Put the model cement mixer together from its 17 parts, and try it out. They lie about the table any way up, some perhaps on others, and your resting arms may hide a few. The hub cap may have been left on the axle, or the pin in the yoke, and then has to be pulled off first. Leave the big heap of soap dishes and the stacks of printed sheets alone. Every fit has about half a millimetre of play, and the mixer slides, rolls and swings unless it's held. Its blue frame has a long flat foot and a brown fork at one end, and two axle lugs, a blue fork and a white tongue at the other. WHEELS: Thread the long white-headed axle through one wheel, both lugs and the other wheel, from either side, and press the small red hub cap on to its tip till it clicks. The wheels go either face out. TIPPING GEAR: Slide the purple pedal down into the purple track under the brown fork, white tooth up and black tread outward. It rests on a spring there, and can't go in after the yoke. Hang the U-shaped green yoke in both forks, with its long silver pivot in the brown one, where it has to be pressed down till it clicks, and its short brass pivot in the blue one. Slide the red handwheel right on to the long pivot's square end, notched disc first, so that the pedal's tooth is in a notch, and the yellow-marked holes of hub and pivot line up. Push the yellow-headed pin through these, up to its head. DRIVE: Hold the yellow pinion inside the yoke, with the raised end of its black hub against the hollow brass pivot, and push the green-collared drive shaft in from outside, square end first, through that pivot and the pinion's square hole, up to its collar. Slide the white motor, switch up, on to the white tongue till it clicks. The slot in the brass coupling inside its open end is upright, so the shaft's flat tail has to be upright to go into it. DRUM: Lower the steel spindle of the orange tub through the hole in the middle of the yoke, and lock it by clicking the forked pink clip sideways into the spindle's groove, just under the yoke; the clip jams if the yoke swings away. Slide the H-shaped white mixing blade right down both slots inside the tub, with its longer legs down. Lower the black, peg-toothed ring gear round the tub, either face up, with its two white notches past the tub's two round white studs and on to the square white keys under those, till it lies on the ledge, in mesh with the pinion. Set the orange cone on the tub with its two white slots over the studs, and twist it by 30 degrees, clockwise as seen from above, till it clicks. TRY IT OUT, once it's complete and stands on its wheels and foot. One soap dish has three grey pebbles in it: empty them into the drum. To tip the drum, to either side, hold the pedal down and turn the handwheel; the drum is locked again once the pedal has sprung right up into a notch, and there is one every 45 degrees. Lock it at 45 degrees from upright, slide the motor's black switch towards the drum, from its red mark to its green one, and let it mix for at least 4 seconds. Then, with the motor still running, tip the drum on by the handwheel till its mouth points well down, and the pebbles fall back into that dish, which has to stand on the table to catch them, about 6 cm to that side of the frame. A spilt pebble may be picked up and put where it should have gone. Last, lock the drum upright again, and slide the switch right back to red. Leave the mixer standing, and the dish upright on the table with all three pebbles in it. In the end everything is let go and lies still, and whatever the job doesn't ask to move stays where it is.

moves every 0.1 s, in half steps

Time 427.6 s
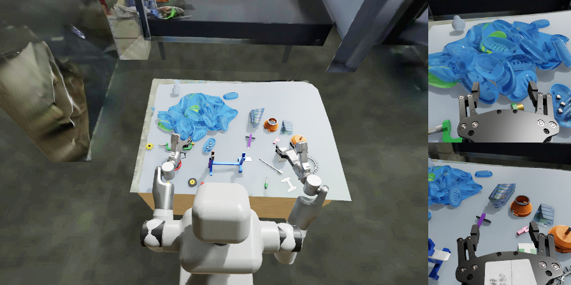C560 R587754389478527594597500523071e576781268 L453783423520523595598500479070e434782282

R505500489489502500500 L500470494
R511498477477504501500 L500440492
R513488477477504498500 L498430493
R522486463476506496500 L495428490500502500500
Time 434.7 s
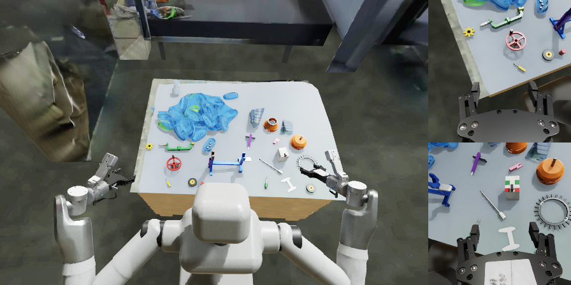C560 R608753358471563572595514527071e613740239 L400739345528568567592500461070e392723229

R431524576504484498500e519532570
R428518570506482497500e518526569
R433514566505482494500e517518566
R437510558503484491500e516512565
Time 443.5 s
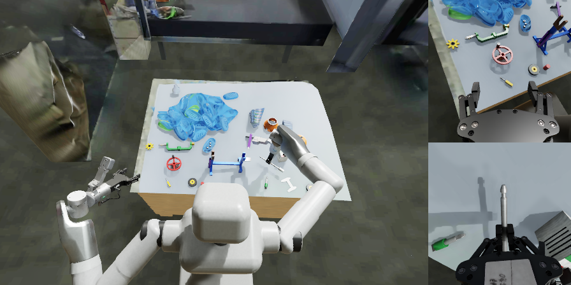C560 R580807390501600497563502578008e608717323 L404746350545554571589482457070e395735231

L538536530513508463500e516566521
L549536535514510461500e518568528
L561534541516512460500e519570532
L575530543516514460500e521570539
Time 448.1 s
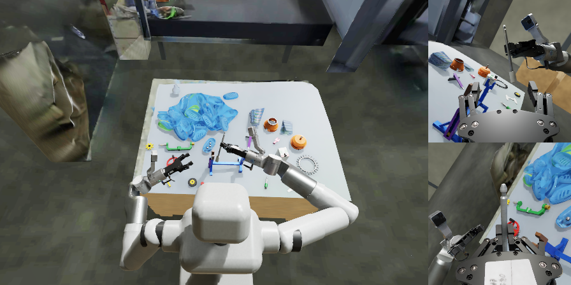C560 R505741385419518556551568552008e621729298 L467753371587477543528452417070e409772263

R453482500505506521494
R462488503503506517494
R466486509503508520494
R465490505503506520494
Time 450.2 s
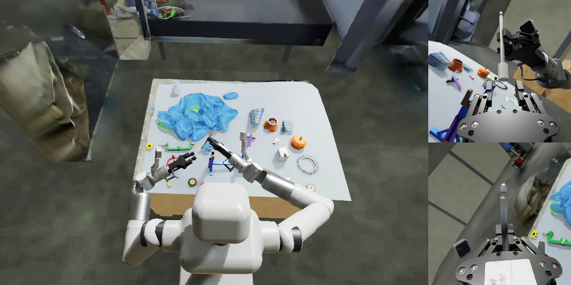C560 R491736389425490566535577553008e609746306 L472752375588478542528452417033e410774268

L526488513
L526490511
L520492508
L517494505
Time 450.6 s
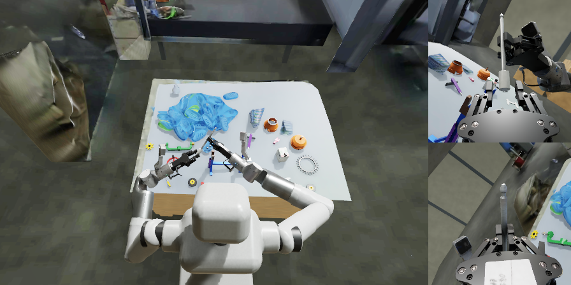C560 R491736389425490566535577553008e609746306 L476750377588478542528452417033e412775271

L514494505
L510494504
L510496504
L511496502
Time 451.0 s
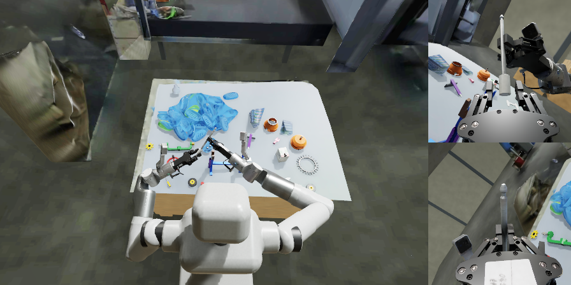C560 R491736389425490566535577553008e609746306 L478750378588478542528452417033e413775272

L510496501501502499492
L507496501501502499492
L504498501500502500487
L503498500500500500491
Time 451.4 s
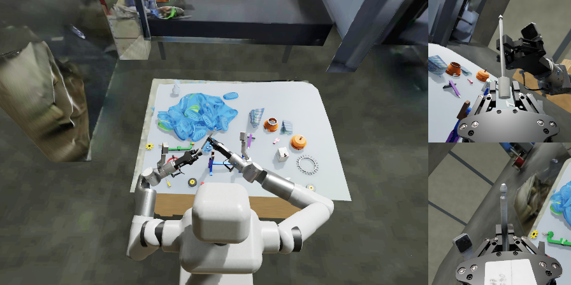C560 R491736389425490566535577553008e609746306 L480749378588477541527453416021e413776273

L503500500500500500485
L501500499500500500489
L501500499500500500493
L501500499500500500493
L501500499500500500493
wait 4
R501500499500500500514
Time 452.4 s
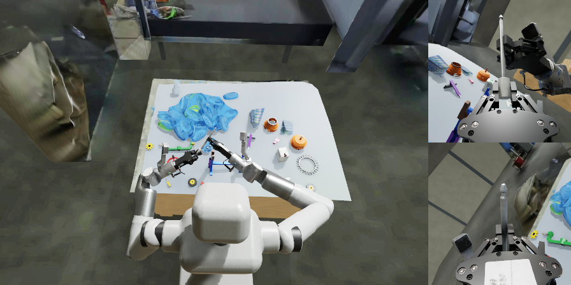C560 R491736389425490566536577553008e609746306 L480749378588477542528453416016e413776273

R504500496500500500510
R504500496500500500507
hold
hold
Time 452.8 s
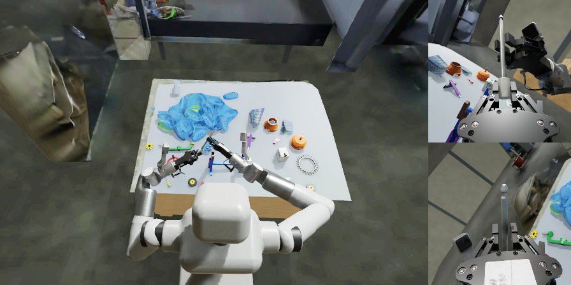C560 R492736389425489566536577553016e610745306 L480749378588478541527453416016e413776273

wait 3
R519504482
R539506465
R548512458501498493500
R545514458502494486500
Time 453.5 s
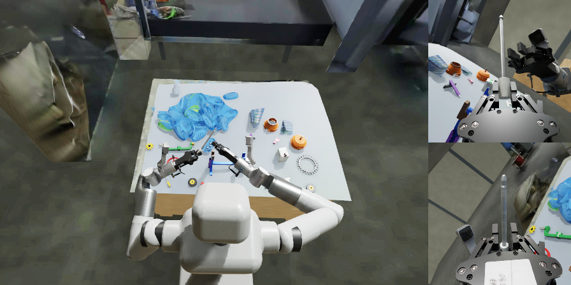C560 R499737382424491564537576554016e616741299 L480749378588477541527453416016e413776273

R529526464502492474540
R513536468505490466540
R498546468506488464540
R492556468506488464523
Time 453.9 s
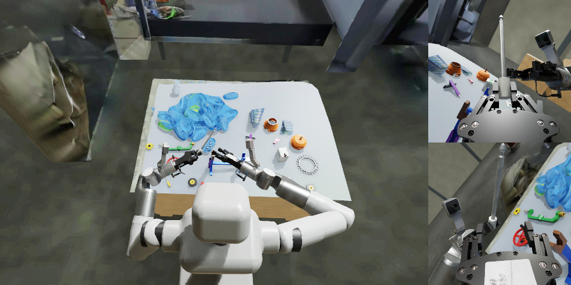C560 R500745375419507558549564559061e620735294 L480749378588477541527453416016e413776273

R484564468505488469511
R481564471505488472500e494514503
R481552477504492479500e492518503
R481552479502494480500
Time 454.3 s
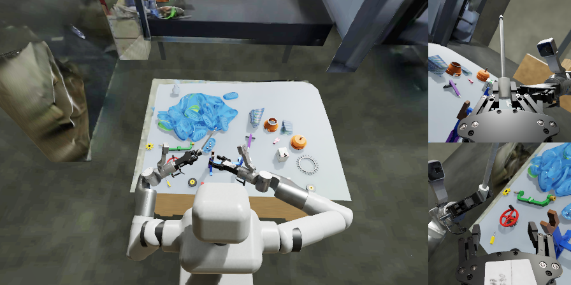C560 R497757370418520554555552565068e620736295 L480749378588477541527453416016e413776273

R475562477502490477500
R472562474502490477500
R473560480502492477500
R470562477502492477500
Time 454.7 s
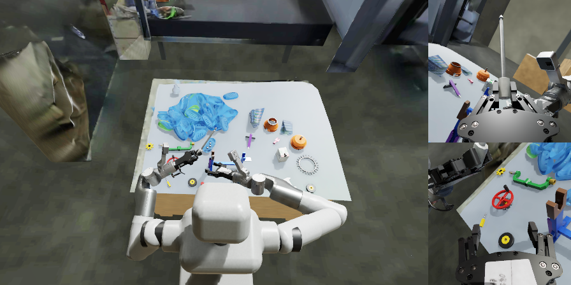C560 R492770365419533549559541570068e617740298 L480749378588477541527453416016e413776273

R470564480504490479500
R468566478502490477500
R468568481504492476500e467538524
R467560483505490477500e465538522
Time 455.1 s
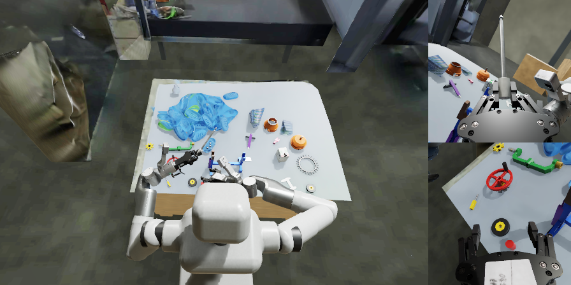C560 R486783361423545545560529575068e611745303 L480749378588477541527453416016e413776273

R467562483502490477500
R467564485502490474500
R468552487504492479500
R471542492505492480500
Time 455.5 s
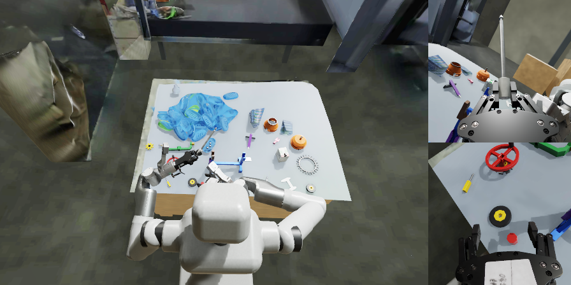C560 R481794358429556542559517579068e604751309 L480749378588477541527453416016e413776273

R476540494502492480500
R480532498502494483500
R484526499502494486500
R490516499503496491500
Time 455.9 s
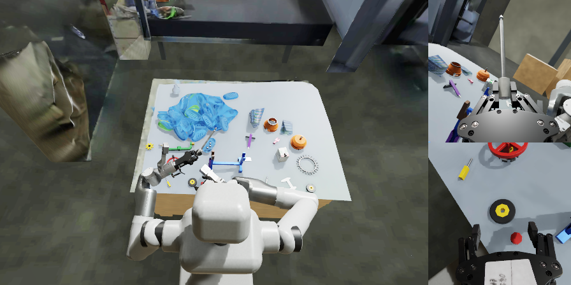C560 R477800357433563540558510581068e598753314 L480749378588477541527453416016e413776273

R492512503504496490500
R492514503502496489500
R489512503502496489500
R492512503502496489500
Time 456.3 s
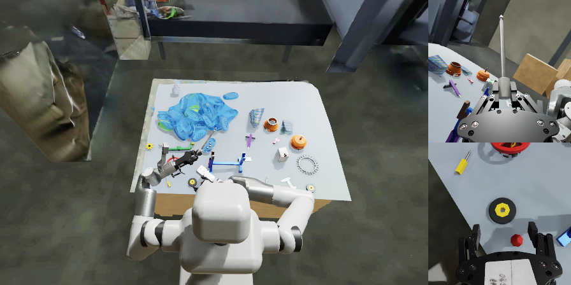C560 R476803358437567539556504583068e595753316 L480749378588477541527453416016e413776273

R492510503502496489500
R492512503501496490500e479510508
R492510503501496493500e482510505
R496504502
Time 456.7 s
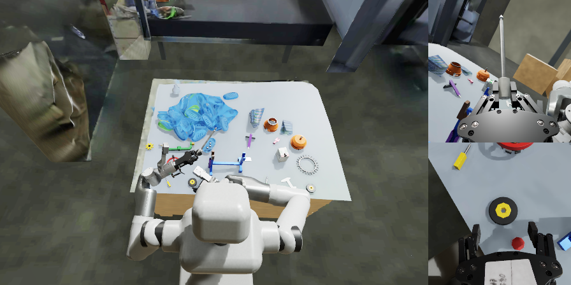C560 R474805358440570538554501584068e592754318 L480749378588477541527453416016e413776273

hold
hold
hold
R488518510
R478530518501500499500
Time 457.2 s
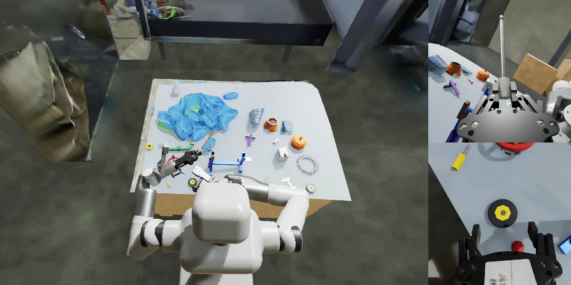C560 R473806360440570538554500584068e590755319 L480749378588477541527453416016e413776273

R479532513
R482526510
R483522509
R487520507
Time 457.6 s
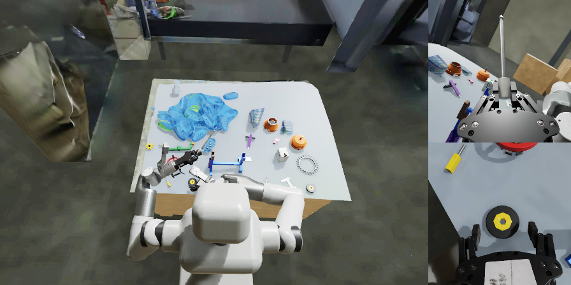C560 R469811362441571539554500584068e586757320 L480749378588477541527453416016e413776273

R489516506
R490514505499498499500
R490512505
R493510504
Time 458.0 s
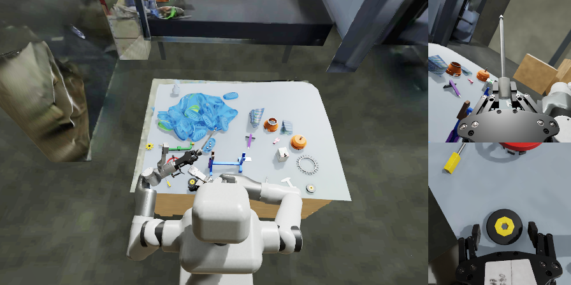C560 R468814363440571537553500585068e584757321 L480749378588477541527453416016e413776273

R495508506
R492508506
R494506503501500499474
R499502501503500500474
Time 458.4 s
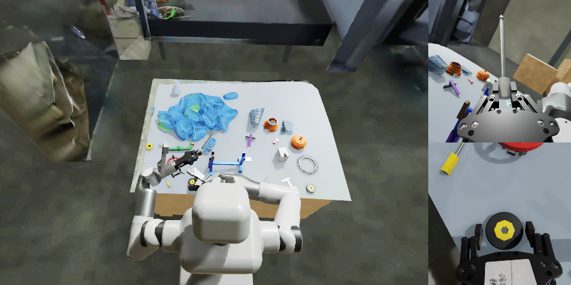C560 R467815364441571538553499585056e582757321 L480749378588477541527453416016e413776273

R500500500500500500481
R500502500500500500491
R500502500500500500491
R500502500500500500491
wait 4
R499484499
R499466499
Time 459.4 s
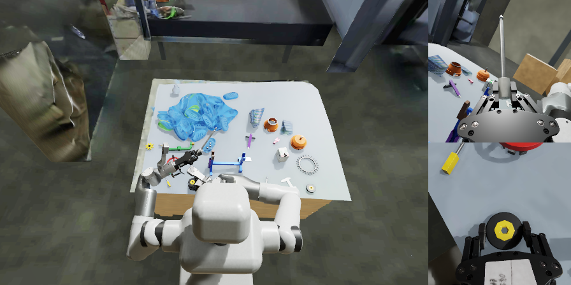C560 R467815363441571538553500585052e582757321 L480749378588477541527453416016e413776273

R499450501
R500448506
R500468506
R500486506
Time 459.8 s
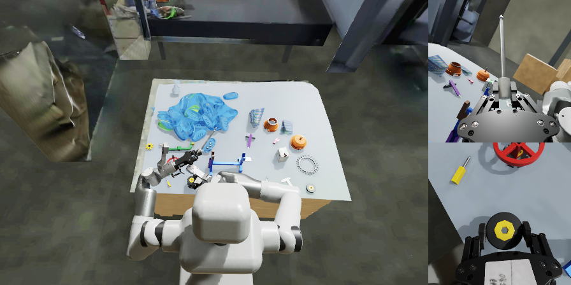C560 R466806363441571538553500585052e584756322 L480749378588477541527453416016e413776273

R503496503
R503496503
R501496501
R500496503
R500498503
R502498504
R500498503
R500496503
R502496504
R500496503
R500496503
R517478497502502513490 L492496500513500507490
R534458491502504527490 L484492502526502516490
R552452489502506530490 L482490505527500520490
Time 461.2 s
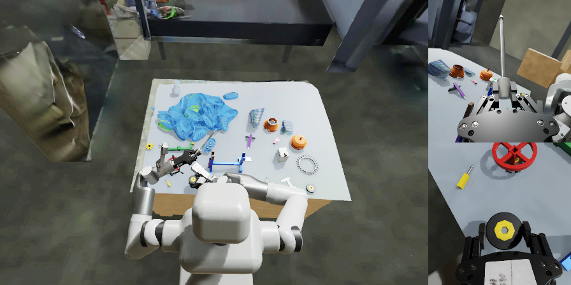C560 R470801362433563539554505584051e591755318 L478748378590479538530464411016e411775275

R556450490501506528490 L485488508525500518490
R547458494501506523490 L489490503519500512490
R548458499502506518490 L492492503519500512490
R551450499502504521490 L493492504520500514490
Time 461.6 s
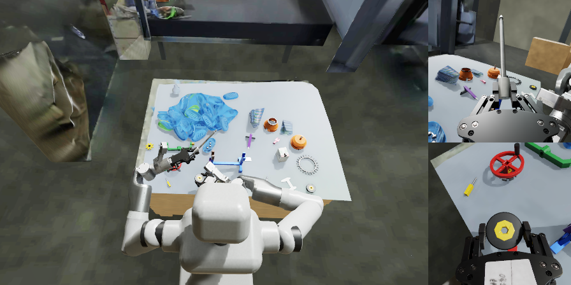C560 R479791360424550542555515582051e604751309 L476746379592482535532481407016e407773278

R557446501502506524490 L492490506520500514490
R557450504502506521490e553474440 L495488506520502514490e472482518
R557450504502504521490 L495488506522502512490e469480521
R557448507502506521490 L497490506522502515490
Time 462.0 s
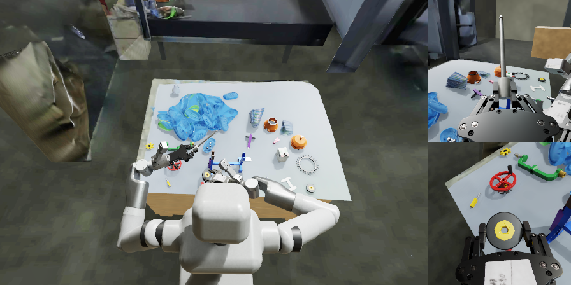C560 R490781361418536545554523581051e614744298 L475744380593485532532498405016e403770282

R558450508501506520490 L497492506520502514490
R555448508501504520490 L499488507522502512490
R557446510503506520490 L499490507522500512490
R556446511503506520490 L502490507520500514490e474478516
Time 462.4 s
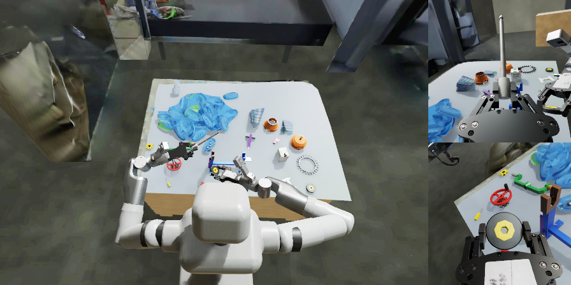C560 R500770362415523548553531579051e621736289 L475742381595488529531515406016e401768285

R554448510501504520490 L502490507520502514490e471474519
R556448514502504521490 L502490507522502515490
R554448515502506521490 L503492508523502513490
R553448517501506520490 L504490507522502512490
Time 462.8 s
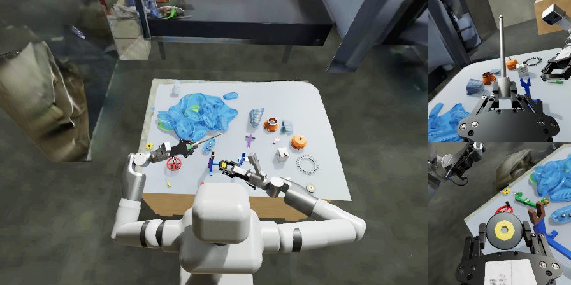C560 R510759365414509550549539578051e625729283 L476740383596493527528532409016e398764289

R550446517502506521490 L504490507520502514490e481476520
R549444521503506523490 L506490508520502514490e477472522
R547446523502506524490 L506494511522502515490
R543450521502506521490 L507494510522502512490
